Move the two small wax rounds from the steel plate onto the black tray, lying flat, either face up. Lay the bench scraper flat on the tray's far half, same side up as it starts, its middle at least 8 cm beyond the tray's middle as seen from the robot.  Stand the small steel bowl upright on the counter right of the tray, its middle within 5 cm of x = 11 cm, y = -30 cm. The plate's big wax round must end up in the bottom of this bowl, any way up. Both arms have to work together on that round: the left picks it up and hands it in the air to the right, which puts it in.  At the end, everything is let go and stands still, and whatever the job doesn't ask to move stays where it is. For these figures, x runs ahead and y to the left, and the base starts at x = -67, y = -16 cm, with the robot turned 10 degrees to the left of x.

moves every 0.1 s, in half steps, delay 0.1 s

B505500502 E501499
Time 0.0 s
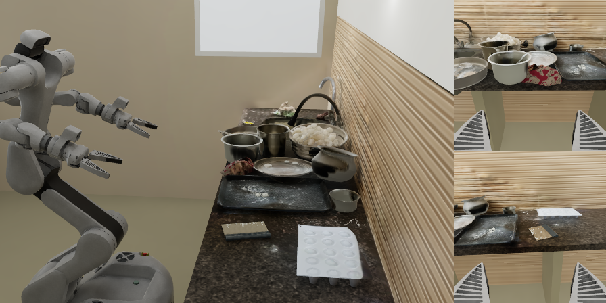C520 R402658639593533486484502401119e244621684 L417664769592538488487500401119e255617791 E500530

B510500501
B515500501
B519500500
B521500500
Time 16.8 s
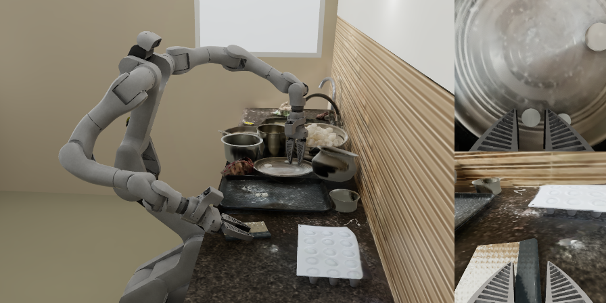C520 R521699595586549514513506401043e377646629 L583701759499600493415503553036e513572788 E500530

R501506504
R500506502500500502479 L500504502500500500483
R500506502500500502479 L500504502500500500483
R498506502500500502490 L498504502500500502492
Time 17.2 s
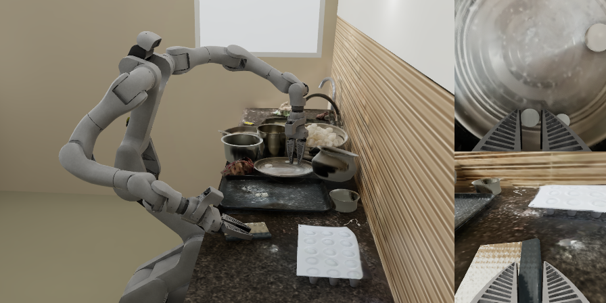C520 R521699595586549514513506401029e377646629 L583701759500600493415504553024e513572787 E500530

R498506502500500502494
R498506502500500502494
R498506502500500502493
R498486502 L493486495500500500506
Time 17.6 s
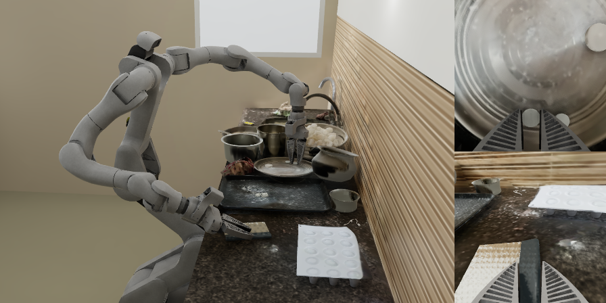C520 R521699595586549514513506401029e377646629 L583701759499600493415503553024e513572788 E500530

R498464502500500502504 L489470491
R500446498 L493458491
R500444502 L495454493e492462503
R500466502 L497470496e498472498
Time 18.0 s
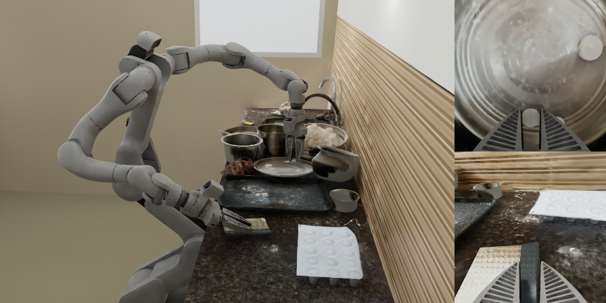C520 R521691595585550514513506401021e377645628 L579696758498600493415502553024e512569789 E500530

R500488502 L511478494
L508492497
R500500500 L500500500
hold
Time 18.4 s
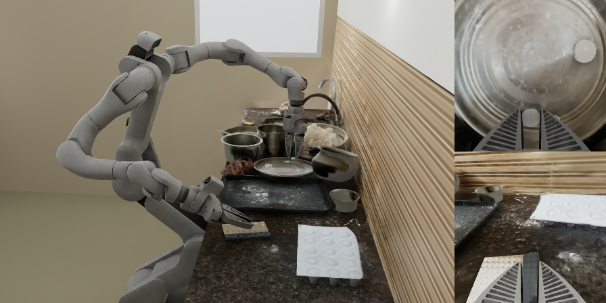C520 R521690595585550514513506401021e376645627 L580693757499600493415503553024e511566789 E500530

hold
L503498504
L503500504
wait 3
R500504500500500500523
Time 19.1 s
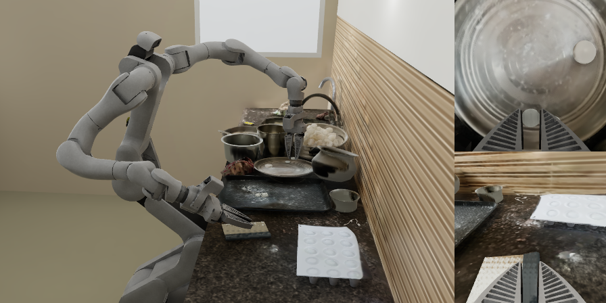C520 R521690595585550514513506401021e376645627 L580693757499600492415503553024e511566790 E500530

R500510500500500500523
R502520500500502500514
R502530500
R502530500
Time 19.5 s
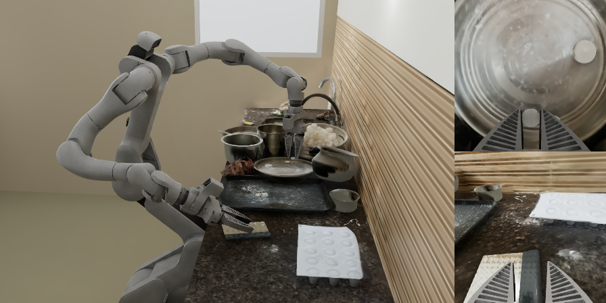C520 R521693595585550514512506401043e376645628 L580693757499600493415503553024e511566790 E500530

R502524500
R502520500
R502512500
R502510502
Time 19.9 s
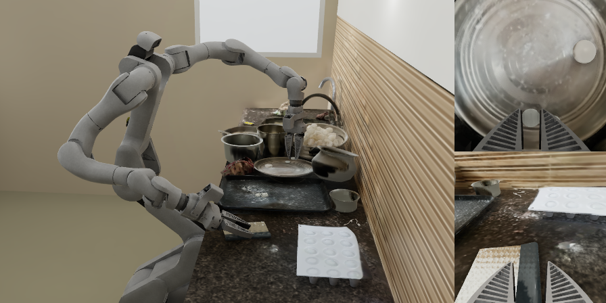C520 R521697594586550513512506401043e377646629 L580693757499600493415503553024e511566790 E500530

R503510504
R503512504
R502508502
R502508502
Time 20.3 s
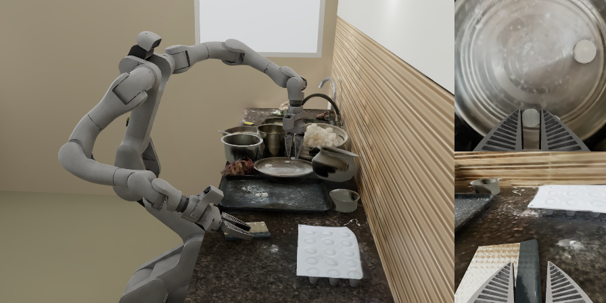C520 R521699594586550513512506401043e377646629 L580693757499600493415503553024e511566790 E500530

R503508504
R503508504
R503506504
R501508504
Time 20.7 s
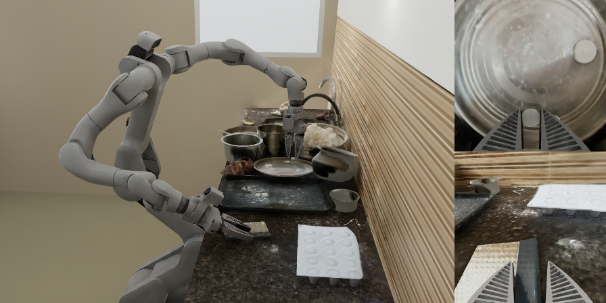C520 R521699594586550513512506401043e377646629 L580693757499600493415503553024e511566790 E500530

R501508504
R500508502
R498508502
R498508502
R498508502
R498508502
R498508502
R498508502
R498508502
R498508502
R498506502
R498508502
R498508502
R498508502
R498508502
R498508502
R498508502500502502478
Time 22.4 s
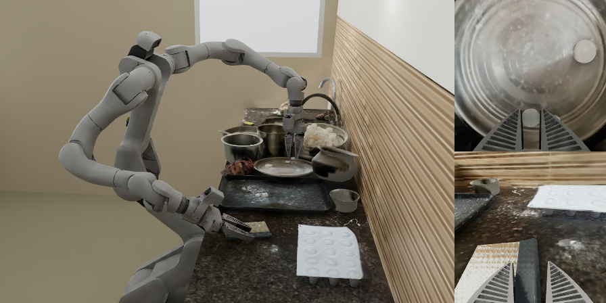C520 R521699594586549513512506401044e377646629 L580693757499600493415503553024e511566790 E500530

R498508502500502502478
R498508500500502502489
R496508501500500502493
R496508501501500504493
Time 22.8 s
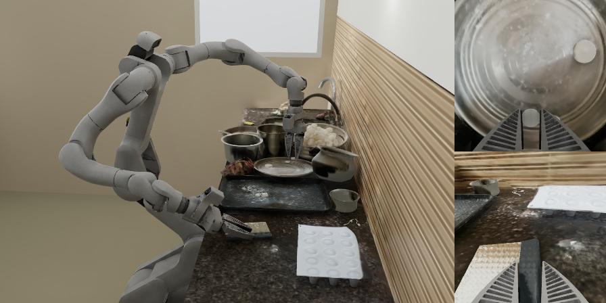C520 R522699595586549513511506401029e377646630 L580693757499600493415503553024e511566790 E500530

R496508501501500504493
R496508501
R496508499
R496508499
R496508499500500502504
R496508499500500502490
R496508499
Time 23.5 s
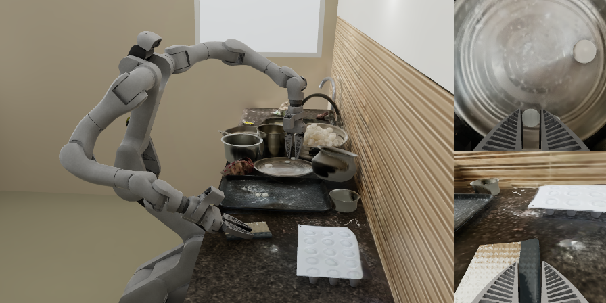C520 R522699595586549513511506401029e377646630 L580693757499600493415503553024e511566790 E500530

R496508499500500502504
R498508498
R498508498
R496508499
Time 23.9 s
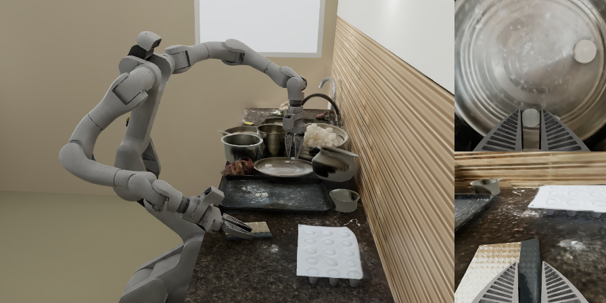C520 R522699595586549513512506401029e377646630 L580693757499600493415503553024e511566790 E500530

R496508499
R496508499
R496508499
R496504499
R496502499
R496492499
R498484498
R500466500
R502452500
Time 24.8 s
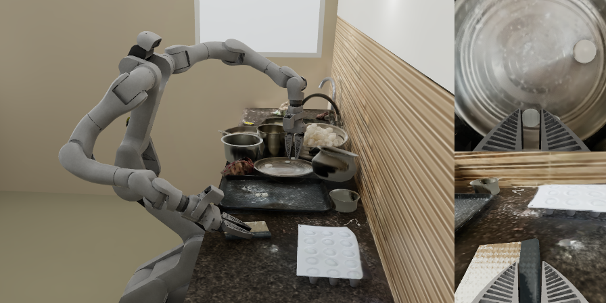C520 R521697595585550513511507401029e377646629 L580693757499600493415503553024e511566790 E500530

R502456500
R502466502
R500480502
R500490500
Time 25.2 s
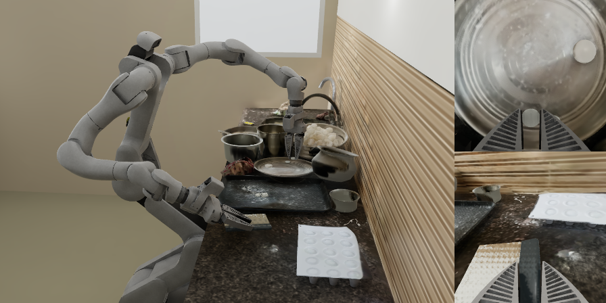C520 R521690595585550513511506401029e376645628 L580693757499600493415503553024e511566790 E500530

R502494498
R502494500
R502494500
R502494500
hold
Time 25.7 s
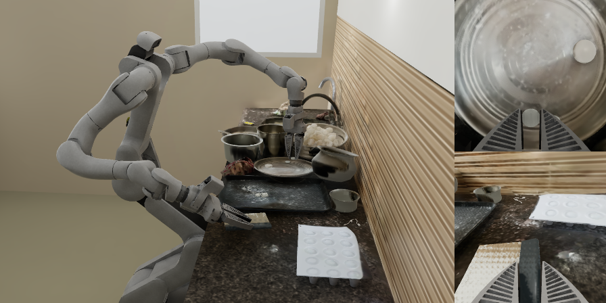C520 R521690595585550513511506401029e376645628 L580693757499600493415503553024e511566790 E500530

hold
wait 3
R509500509 L494498489
R519500520500504500490 L487496478
R538500543500504500504 L476492459502500500500
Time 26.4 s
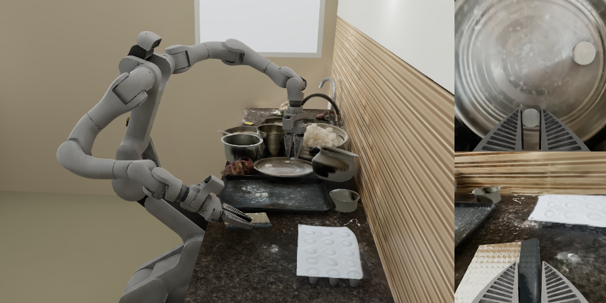C520 R522690595586550512510506401029e377646628 L579694756499600493415503553024e511566790 E500530

R550500554500506500500 L468488446
R542496543 L475488451
R542494541500504498500 L473488451502502500500e504476485
R549498548500506500500 L468488442e505474479
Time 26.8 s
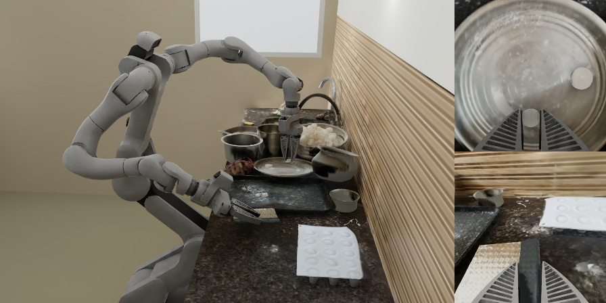C520 R530690605586551509506506400029e382650632 L572693747498600495415501553024e510562789 E500530

R554494555500506500500 L468482434
R556492551500506498500 L467486436502500500500
R556492553500506498500 L463488437
R556492553500506498500 L465486434504502499500
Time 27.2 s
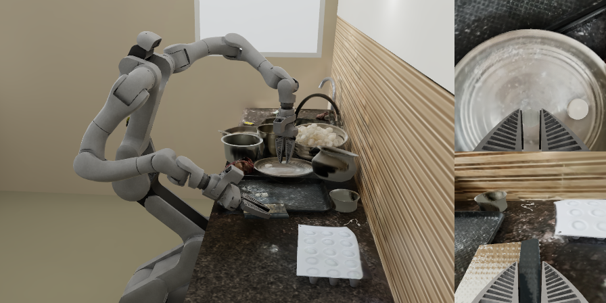C520 R539690615586551505503506400029e388654635 L566691737498600496415501553024e511559786 E500530

R556490551500506498500 L465486436
R558492550500506498500 L463486435
R558492552500506498500 L463488437502500500500
R556494551500508498500 L463488437
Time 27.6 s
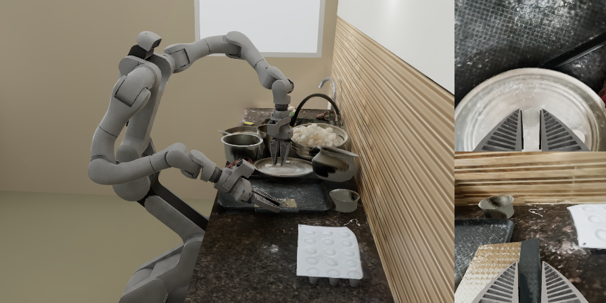C520 R550689627586551501498506400029e398658642 L558688723499600498415500552024e513556780 E500530

R556494551500508500500 L463490437504502499500
R556494553502506500500 L461492439
R558496552502506498500 L461504441
R558500552500506498500 L462514447
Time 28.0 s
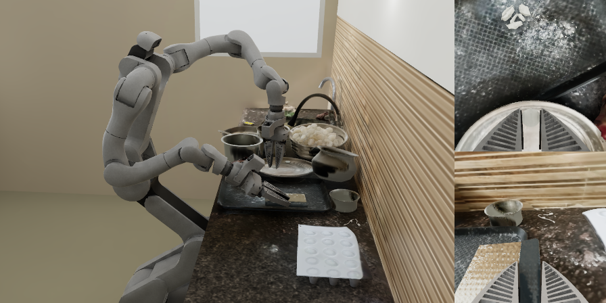C520 R560689637586551497493506400029e407661649 L551687712499600499415500553024e515555773 E500530

R554500551500506498500 L463518453502502500500
R551510547 L468536458
R551524547500504498500 L470552462
R537522533 L476544475
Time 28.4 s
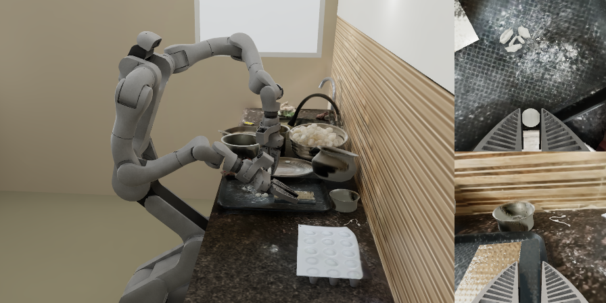C520 R568692645586551494490506401029e414661655 L546692704500600500415500553024e517557767 E500530

R526524525 L483538482
R521532517 L488540486
R514526514 L490532489
R509512507 L493518495e505522495
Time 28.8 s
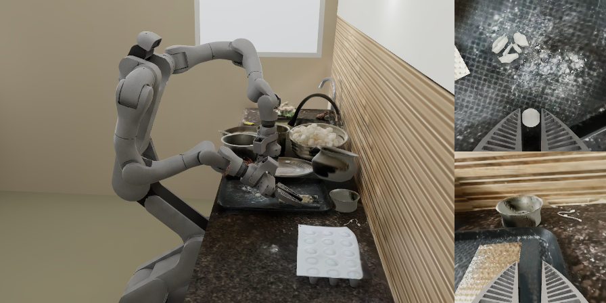C520 R573698649586550493489506401029e417661658 L543700701500600500415500553024e519563763 E500530

R507502505500500500516 L500506498500500502514
R503500508500500500516 L496504501500500502514
R503500506500500500512 L498500498500500500510
R501502506 L497500496
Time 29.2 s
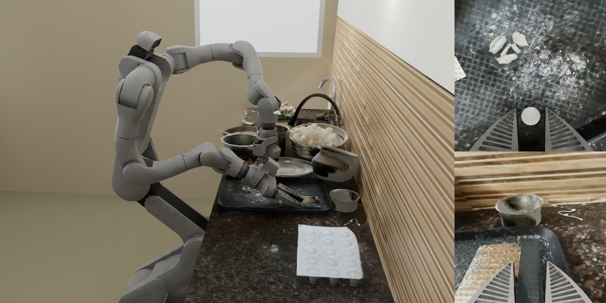C520 R573698649586550493488507401043e417661658 L543701701499600501415499553036e519565763 E500530

R501502506
R503500504
hold
R502478502 L500478498
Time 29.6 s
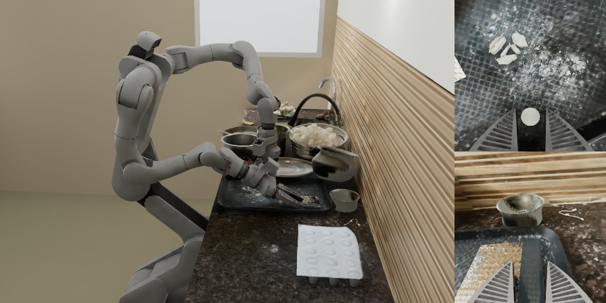C520 R573699650586550493489506401043e417661658 L543701701499600500415499553037e519564763 E500530

R500454502 L500456498
R502440500 L502440500
R502440500 L504438501
R502462500 L505462503
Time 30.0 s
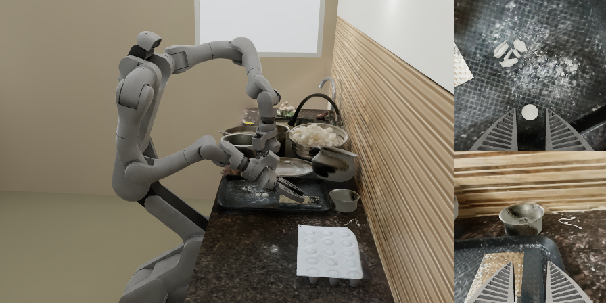C520 R573689650586550493489506401043e419661659 L543692700499600500416499553037e518560764 E500530

R502486502 L505484503
L500496502
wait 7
R508498497 L506494513500498500500
R515498494502498502500 L512488525500496500500
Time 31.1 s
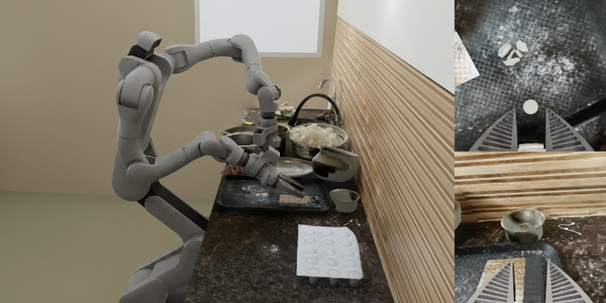C520 R574687650586550493489506401043e422661659 L544689701499600500415499553037e517557767 E500530

R529498488503496504500 L523488547500492500500
R538496485503494506500 L531490560500490500500
R535494487503496504500 L530490552498492500500
R536492485501496504500 L528498553498494500500
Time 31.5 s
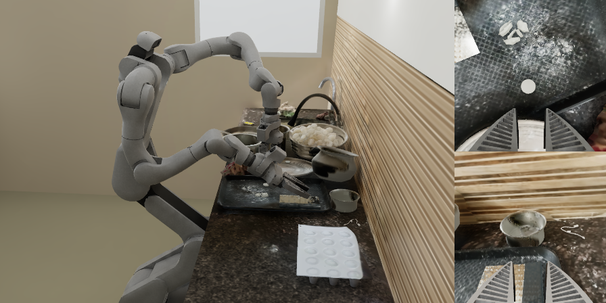C520 R579687649585552497491508401043e429661658 L547687710499600501412499548037e515556772 E500530

R538494487503496504500 L533504562500492498500
R544492482503496504500 L536508568500490498500
R529494488 L524504543
R531494488501496504500 L524504543498494500500
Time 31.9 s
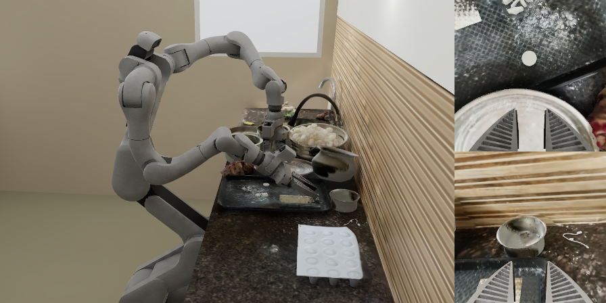C520 R587685646584555500494510401043e440660655 L553688722499600500410499543037e513556780 E500530

R535498487503494506500 L530508556498494500500
R544494480503496506500 L536510570500492500500
R530494486 L523506545
R530496486502498502500e534492471 L523506545498494498500e490512528
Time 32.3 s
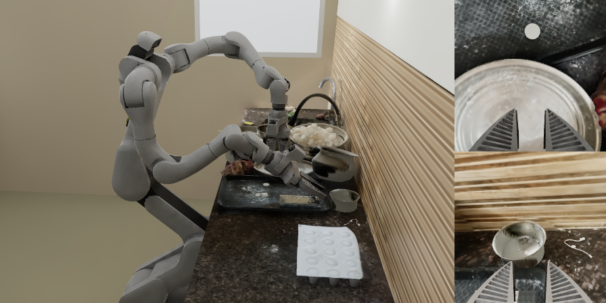C520 R593685645582557503496511401043e449658651 L558689732499600500408499539037e511557786 E500530

R534500485503496504500e541488464 L528510559498492498500
R542498470501496504500 L532514572500490500500
R530496482 L519512546
R530498482501498504500 L519510546500494500500
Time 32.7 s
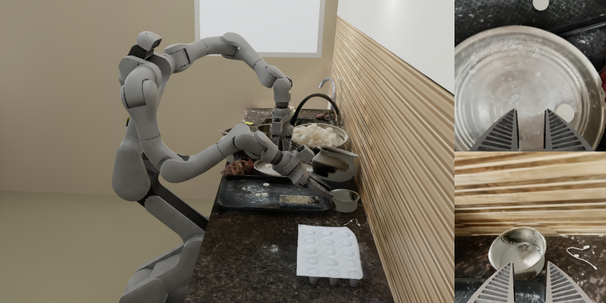C520 R599685643580559507499513401043e456656647 L563690742500600499406500534037e509559790 E500530

R536500483503496506500 L524512559498494500500
R542496480503496504500 L530514571498492500500
R530496482 L519512548
R526496484502498502500 L514512540500496502500
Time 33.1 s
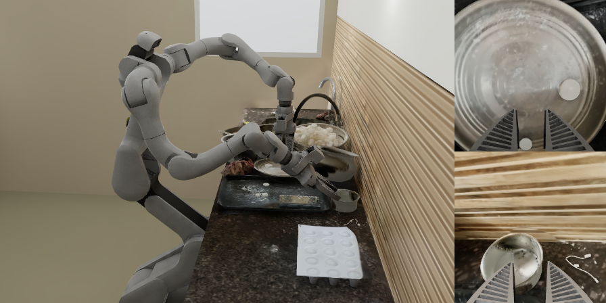C520 R605685641578562510501514401043e464652643 L569691753501600498405501530037e507560794 E500530

R525498488e526484472 L516512540500496502500
R524496486502498502500 L516514542502494500500
R522500485 L511512537
R519498489 L508510529500498500500
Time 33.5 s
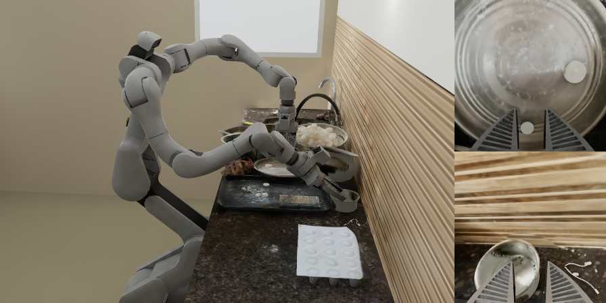C520 R609685639577563512503516401043e468649639 L572692760501600498404501527037e507562795 E500530

R514498496500498502500 L507508521
R510498497 L505510520500498502500
R508500497 L502508518e505496493
R506504499e505496479 L502508514e505494491
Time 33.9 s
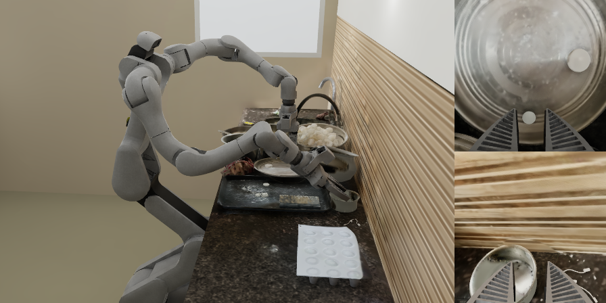C520 R611684638576563513503516401043e471647637 L572694764499600498403500525037e506562795 E500530

R506502499e505496477 L511500507
R508500485498500500500 L509500507500500498500
R509500489 L505502509
R507500495 L505504509
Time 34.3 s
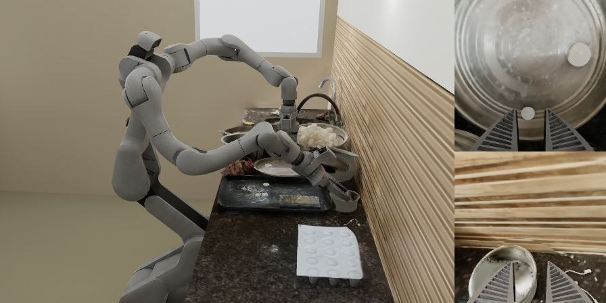C520 R612685638576564513504516401043e472646635 L574694765500600498403500525037e507561795 E500530

L505504507
L503504504
L500504502
L498504502
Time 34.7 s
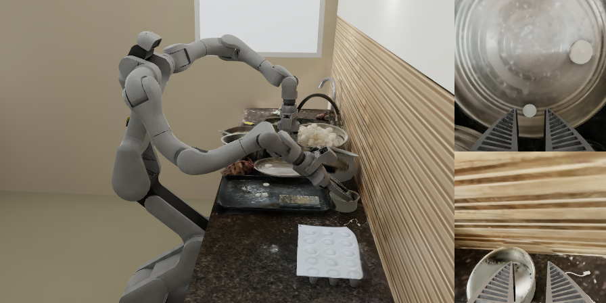C520 R613685638576563514504516401043e472646635 L574694766500600498403501525037e507562795 E500530

L498504502
L500504502
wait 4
R504508501 L500506500
R506516501 L500508500
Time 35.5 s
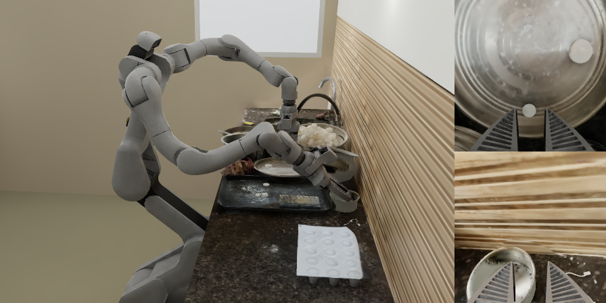C520 R613685638576563514504517401043e472646635 L574694766500600498403501525037e507562795 E500530

R514532500 L502516500
R520542501 L504522499500498500500
R522542501 L502522498
R520538501 L501520496
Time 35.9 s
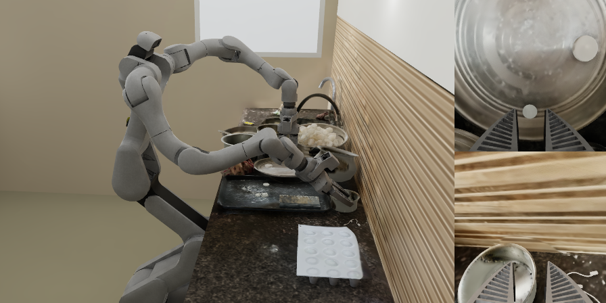C520 R616692639576564514504516401043e473646635 L575698767500600498403501524037e508564794 E500530

R514526502 L501516496
R510518503 L501514496
R506510501 L501508496
R504508501 L499506496
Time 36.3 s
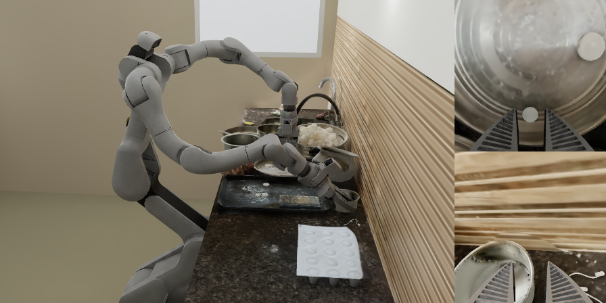C520 R619696639576564514504517401043e473645636 L575701767500600498403501524037e509565793 E500530

R502504502 L499504494
R502504502 L501504494
L501502496
L499504496
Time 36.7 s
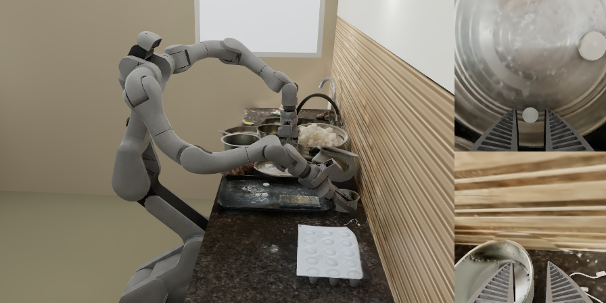C520 R619697639576563514504517401043e474645636 L575701767501600498403501524037e509565793 E500530

L497504496
L497504496
R502502502500500500460 L497504496498500500479e505494491
R502502500500500500460 L497502496498500500479e505494491
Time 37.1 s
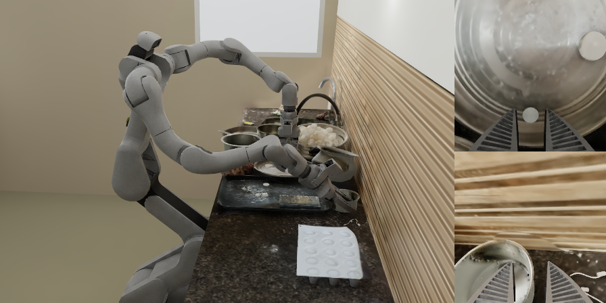C520 R619697639576563514504516401025e474645636 L575701767500600498403501524027e509565793 E500530

R500502500500500502475 L503502495500500500489
R500504500500500502490 L500500498
R500504500500500502491
R500504498500500500491
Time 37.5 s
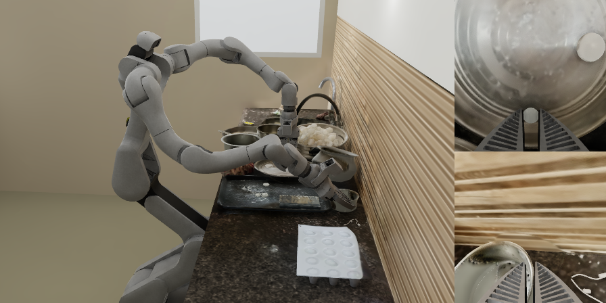C520 R619697640576564514504516401010e474645636 L575701766501600498403501524020e509564792 E500530

R496482499 L497484492500500500507
R494462499 L496468486
R493448495 L500458482
R494444497 L498456482
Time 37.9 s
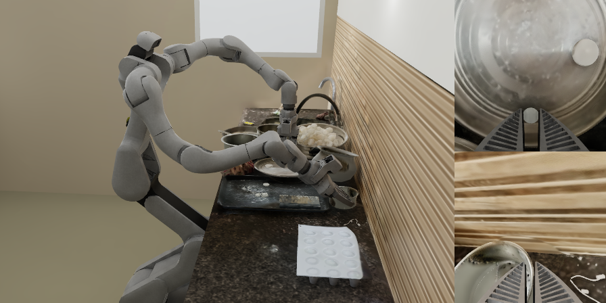C520 R618693640576564514504516401010e474645636 L574698765501600498403501525020e508562792 E500530

R498462498 L500472488
R502482500 L503486495
R502494500 L502496498
R502494500 L502496498
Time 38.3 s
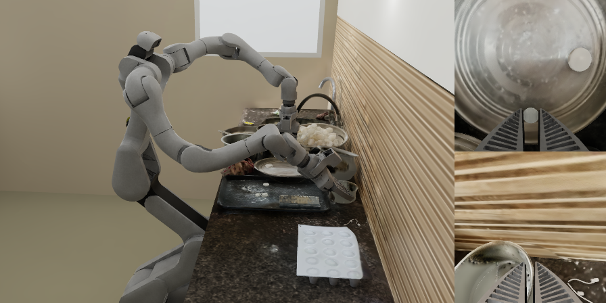C520 R617687639576564514504516401010e475644635 L574694763501600498403501525020e507560793 E500530

R502496500
hold
hold
hold
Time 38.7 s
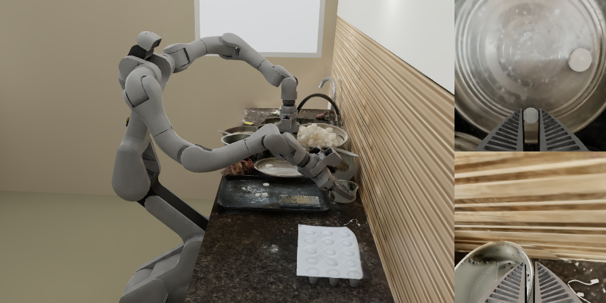C520 R617687639576564514504516401010e474644635 L574693763501600498403501524020e507560793 E500530

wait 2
R487502496 L499500490
R472502490 L497498478
R449508479500502502491 L495496460
R432512473 L493494448502500500500
